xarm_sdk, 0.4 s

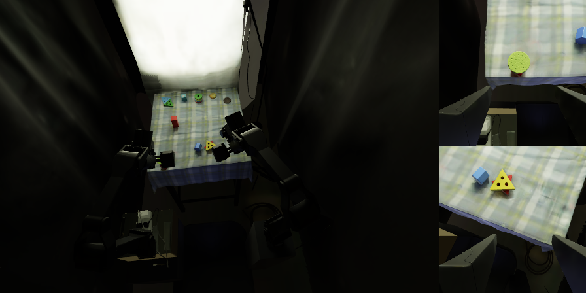R 332 -113 167, 45 19 -87, 39 -92 0, 56. L 298 201 166, 49 1 -87, 1 -100 -1, 65. Camera -145 -46 933, 54 -2 -84, -8 -100 -3
right.set_servo_cartesian([331.9, -113.0, 166.9, -179.7, -29.4, 22.6])
right.set_gripper_position(551)
left.set_servo_cartesian([298.2, 200.9, 166.2, -179.6, -29.5, 0.5])
left.set_gripper_position(641)

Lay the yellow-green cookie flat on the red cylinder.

finish()
